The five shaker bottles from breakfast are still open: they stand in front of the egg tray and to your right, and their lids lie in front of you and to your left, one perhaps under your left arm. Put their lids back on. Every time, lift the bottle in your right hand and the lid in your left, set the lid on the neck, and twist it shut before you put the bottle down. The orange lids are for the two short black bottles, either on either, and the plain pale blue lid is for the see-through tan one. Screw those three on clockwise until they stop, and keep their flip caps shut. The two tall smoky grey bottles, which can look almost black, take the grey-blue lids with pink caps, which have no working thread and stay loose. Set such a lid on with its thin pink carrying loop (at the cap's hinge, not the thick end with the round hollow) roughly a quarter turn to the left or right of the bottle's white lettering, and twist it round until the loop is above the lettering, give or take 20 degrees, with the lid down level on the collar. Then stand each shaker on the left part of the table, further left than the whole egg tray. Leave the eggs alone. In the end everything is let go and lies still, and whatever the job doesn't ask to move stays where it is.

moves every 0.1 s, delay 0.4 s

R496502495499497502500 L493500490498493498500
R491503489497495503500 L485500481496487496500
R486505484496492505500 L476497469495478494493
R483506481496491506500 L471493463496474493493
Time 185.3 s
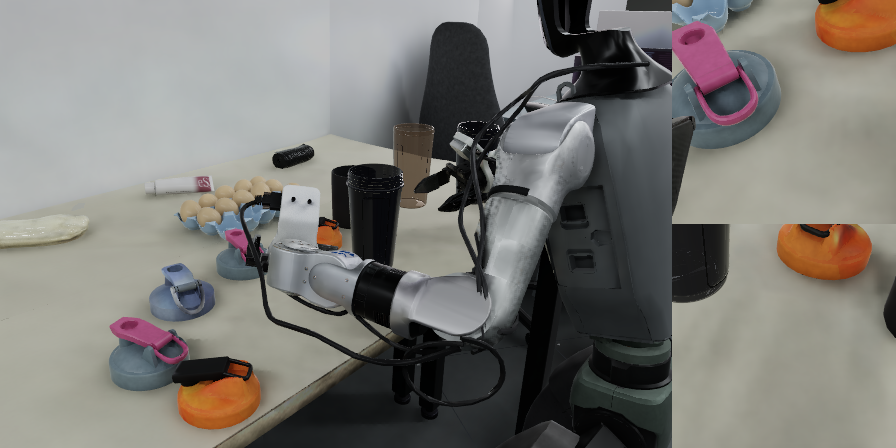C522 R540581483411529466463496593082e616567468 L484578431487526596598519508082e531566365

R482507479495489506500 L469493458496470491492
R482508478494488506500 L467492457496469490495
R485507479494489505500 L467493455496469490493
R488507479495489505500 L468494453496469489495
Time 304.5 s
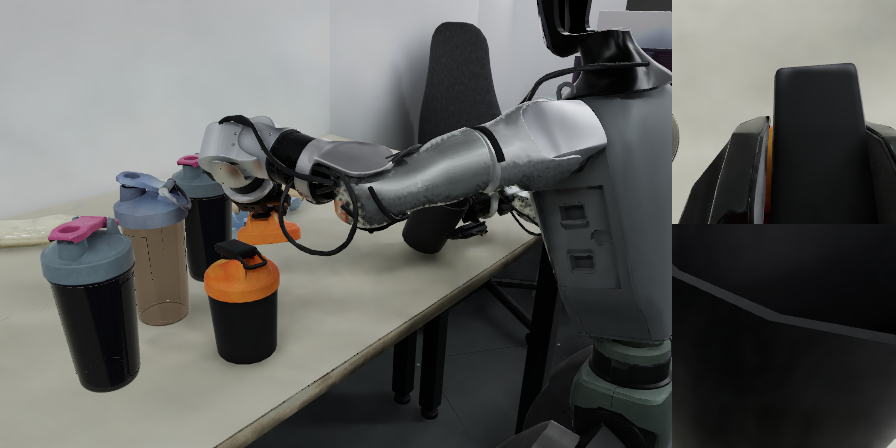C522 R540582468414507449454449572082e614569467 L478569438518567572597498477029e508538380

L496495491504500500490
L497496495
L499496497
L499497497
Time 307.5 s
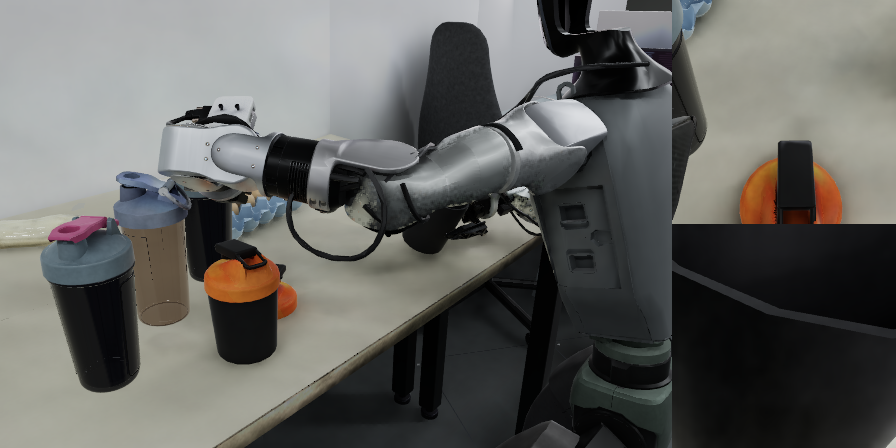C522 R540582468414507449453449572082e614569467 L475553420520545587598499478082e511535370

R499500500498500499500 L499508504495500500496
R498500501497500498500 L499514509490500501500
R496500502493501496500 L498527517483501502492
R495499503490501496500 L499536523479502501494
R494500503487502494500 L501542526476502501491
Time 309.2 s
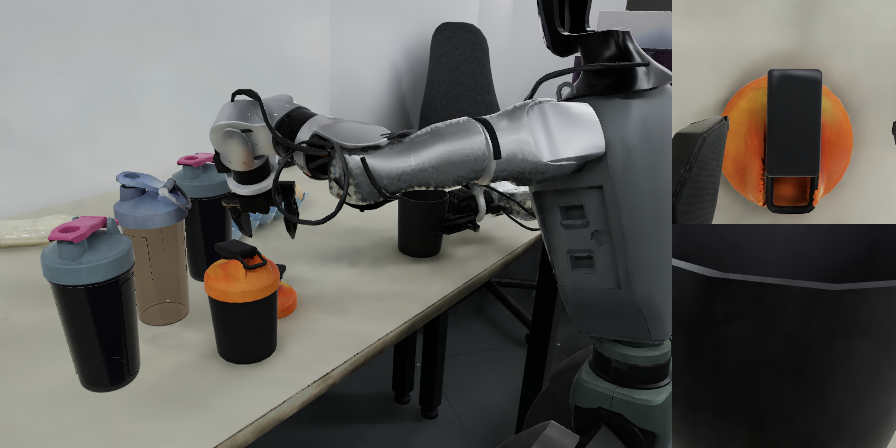C522 R534585471411505454454496589082e613569467 L478574429510591539598497482058e506533383

L498500501
L498500501
L498500500
hold
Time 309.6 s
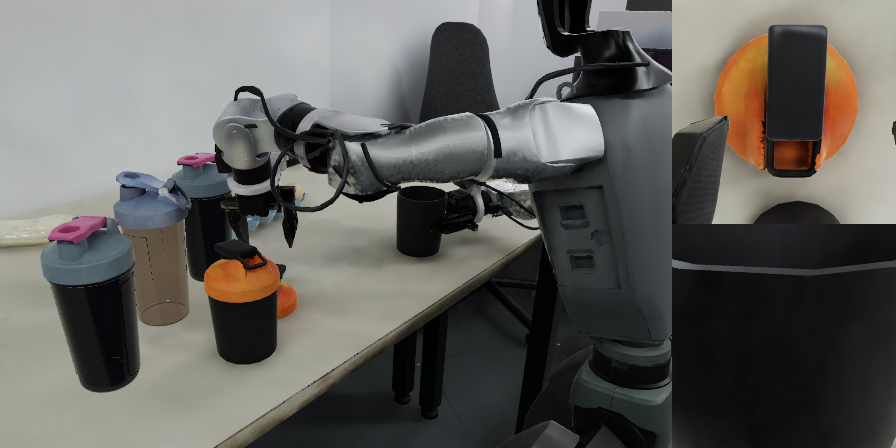C522 R534586471411506456455501590082e613569468 L477576426509595531598497482058e506532383

hold
hold
hold
hold
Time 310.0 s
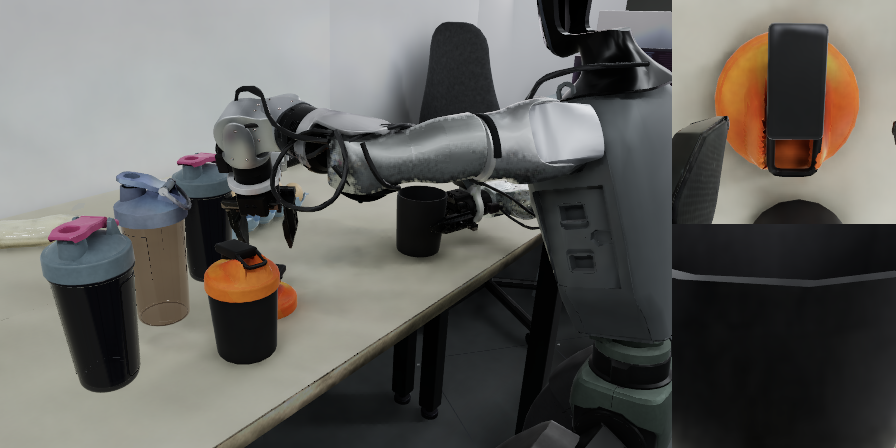C522 R534585471411506455455501589082e612569468 L477576426508595530598497482058e506532384

R499501500500501500500 L500507503
R499503500 L499514506500502500500
R497505498500503500500 L499522508
R495508497500503500500 L498525507499502501500
R495510496500504500500 L499525506499501501493
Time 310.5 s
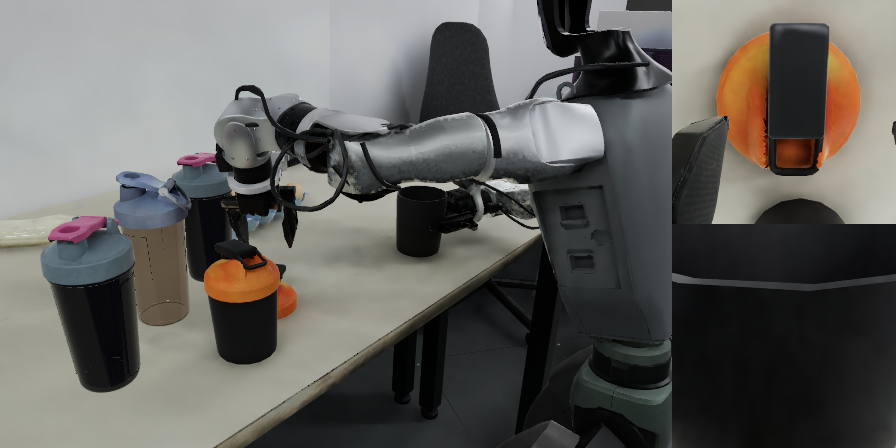C522 R534585471411506455455501590082e612569468 L477576427508595530598498481058e506532384

R496511496499504500500 L499523506499501501493
R497510496500503500500 L499518504500500500490
R497510496500502500500 L499514503500499500493
R499508497 L499509500
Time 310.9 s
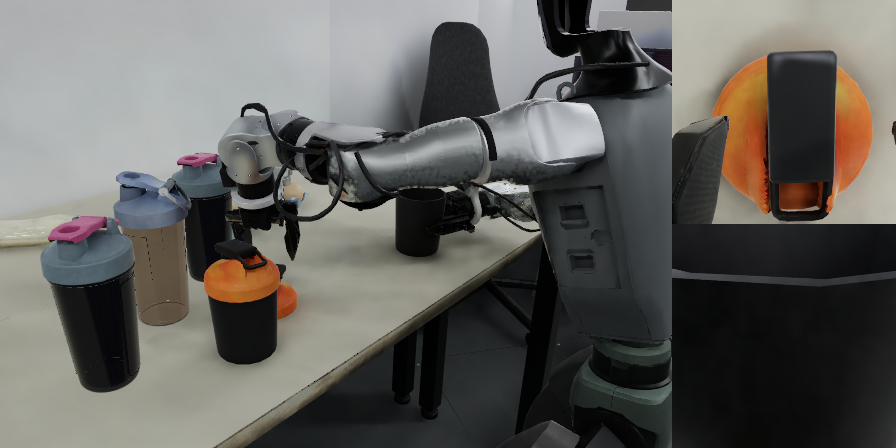C522 R532586471409505458458500591082e612569467 L478583430509595529597498478057e506535386

R499507497500501499500 L500506500
R500505498500501499460 L500503499500500500460
R500504498499500499460 L500502500500500500460
R501503497499500500460 L500502500500500499468
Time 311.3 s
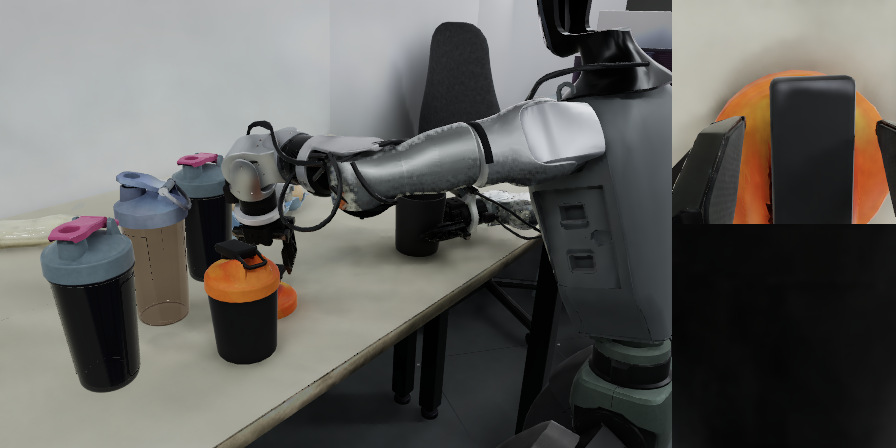C522 R531588470408504462461500592082e611571465 L478589432508595529597499477046e506538388

R501503497499500500460 L500502499500500499472
R501503498499500499460 L500502500500500500472
R501503498 L500501500500500500472
R501503498 L500500502500498500490
